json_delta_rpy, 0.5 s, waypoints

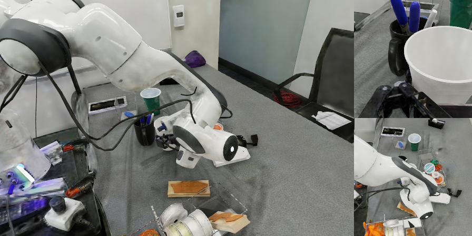R 489 -84 75, -18 91 -39, 98 19 -1, 74. Camera 246 -734 615, 34 75 -56, 89 -46 -7

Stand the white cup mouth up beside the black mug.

{"arm": {"position": {"x": -2.4, "y": 3.0, "z": 1.5}, "rotation": {"roll": -0.5, "pitch": -0.5, "yaw": -1.0}, "grip": 0.39}}
